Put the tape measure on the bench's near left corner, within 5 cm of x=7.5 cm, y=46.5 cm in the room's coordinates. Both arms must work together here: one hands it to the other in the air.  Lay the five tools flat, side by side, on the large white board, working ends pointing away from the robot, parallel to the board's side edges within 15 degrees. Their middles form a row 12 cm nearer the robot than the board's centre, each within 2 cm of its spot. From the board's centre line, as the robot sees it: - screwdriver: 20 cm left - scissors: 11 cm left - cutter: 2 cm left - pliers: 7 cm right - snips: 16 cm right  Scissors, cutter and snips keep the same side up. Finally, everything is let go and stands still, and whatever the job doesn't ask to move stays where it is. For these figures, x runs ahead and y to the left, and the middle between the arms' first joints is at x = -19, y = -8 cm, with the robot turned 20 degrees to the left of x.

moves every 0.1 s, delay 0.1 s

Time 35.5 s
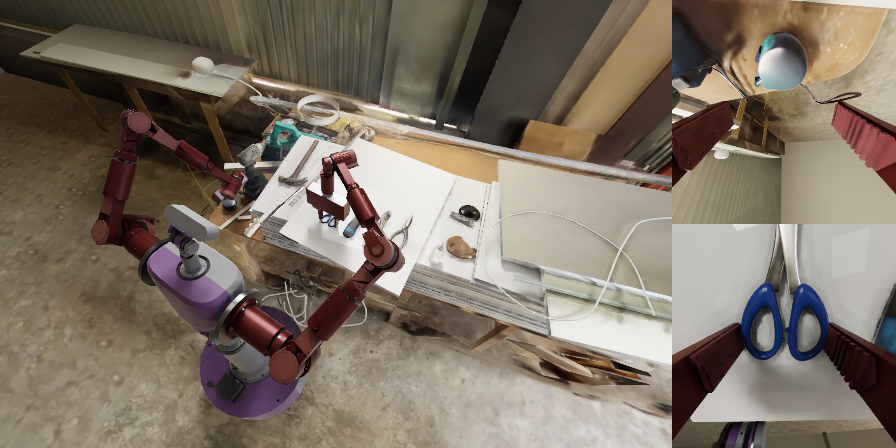C556 R488755420500600500584500446064e530681341 L364789482454581537439501421085e340658448

R500500500500500500516 L505502494499493495476
R500495500500500500511 L510504489498486490494
R500490500 L514505485497481485500
R497481501501496500500 L516506483496478482500
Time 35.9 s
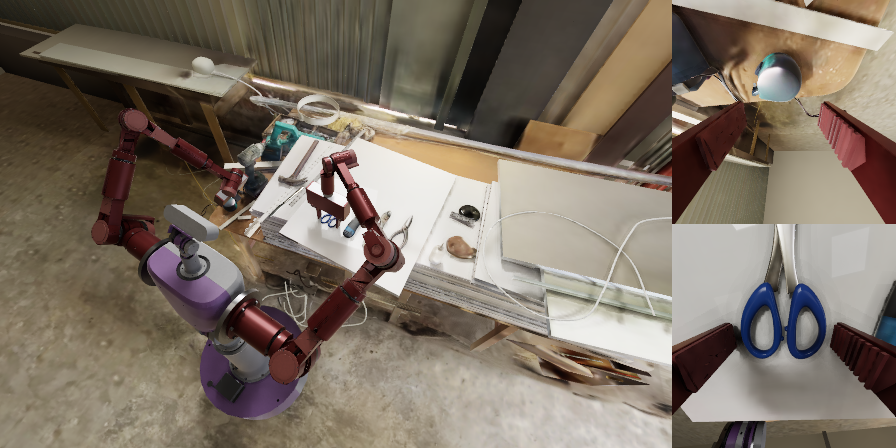C556 R489754420500600499584500446079e530681341 L367790478459587528452505413061e336658449

R494473502501492501500 L518506481496475481500
R488472504502483501500 L519506480496475481500
R482475506503476501500 L520506481496475480500
R478481507504472501500 L519506481496475481500
